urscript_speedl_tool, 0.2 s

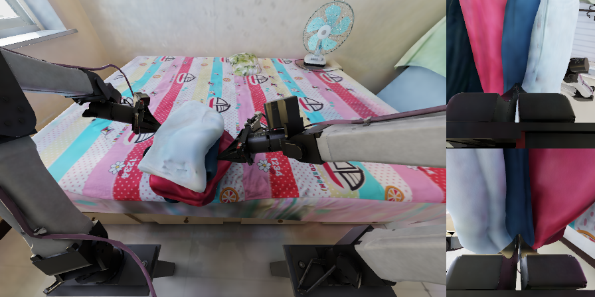R -5 324 258, -84 46 27, 44 89 -14, 0. L -214 318 373, 87 45 22, 45 -89 4, 0. Camera 468, 0 75 66, 100 0 0

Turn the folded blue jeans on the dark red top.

speedl(in_tool([-0.025, 0.005, -0.010, 0.00, -0.02, 0.01]), a=5) # right
rq_move(255) # right
speedl(in_tool([0.000, 0.010, 0.014, -0.01, -0.01, 0.00]), a=5) # left
rq_move(255) # left
